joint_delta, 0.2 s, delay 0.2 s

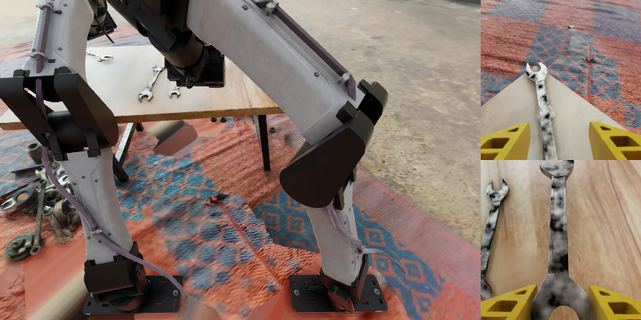R joints 54 117 144 -90 39 48, 334 65 336, 72 -8 -69, -8 -100 3, 34. L joints 10 128 151 -56 -27 -23, 548 401 358, 65 60 -48, 71 -70 9, 41. Camera -88 -3 554, 66 -1 -75, -1 -100 1

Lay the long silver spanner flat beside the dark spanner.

R499493491509516496466 L503506494490479490501
